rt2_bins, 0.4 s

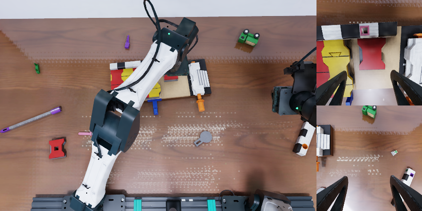R 306 -308 220, 60 -6 -80, 1 -100 8, 62. L 450 7 95, 25 3 -97, 7 -100 -1, 67. Camera 54 30 794, 35 2 -93, 0 -100 -2

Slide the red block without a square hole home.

0 151 143 129 125 139 163 195 129 166 156 124 119 134 64
